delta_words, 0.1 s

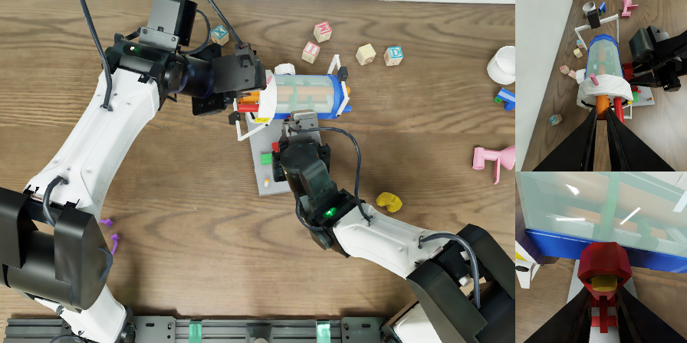R 93 755 327, -13 49 86, 99 -2 15, 27. L 0 652 366, 68 70 24, 8 25 -97, 15. Camera 856, 3 95 32, 100 -4 0

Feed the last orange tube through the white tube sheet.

R right 0 tipaway 0 close 27 L right 3 away 1 tipaway 0 close 15
